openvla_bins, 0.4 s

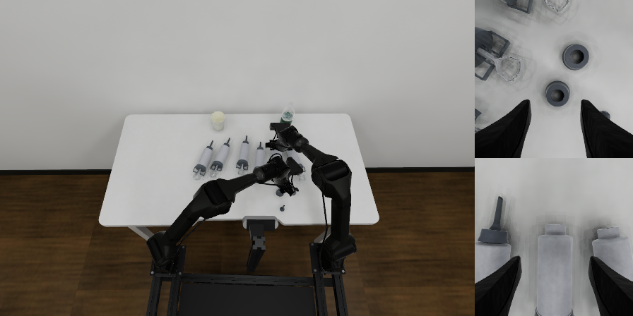R 191 -43 1181, -1 20 98, 100 -3 1, 60. L 192 118 1092, 21 40 89, 53 72 -45, 46. Camera 1079, 0 -50 -87

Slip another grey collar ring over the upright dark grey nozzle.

128 128 128 128 128 128 162 127 138 144 128 128 128 123
